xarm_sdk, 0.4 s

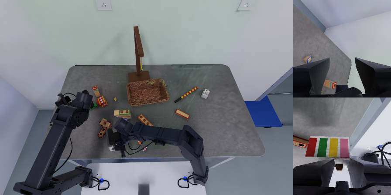R 156 168 96, -18 65 -74, -97 -25 1, 22. L 275 371 323, 48 71 -52, 51 26 82, 46. Camera -92 -8 955, 56 -2 -83, -3 -100 1
right.set_servo_cartesian([156.0, 167.6, 95.6, 178.9, 42.6, -76.2])
right.set_gripper_position(217)
left.set_servo_cartesian([275.0, 371.3, 323.4, 122.3, -13.6, 137.4])
left.set_gripper_position(441)

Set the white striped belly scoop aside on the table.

right.set_servo_cartesian([136.9, 191.8, 73.1, 179.3, 44.4, -70.5])
right.set_gripper_position(0)
left.set_gripper_position(450)
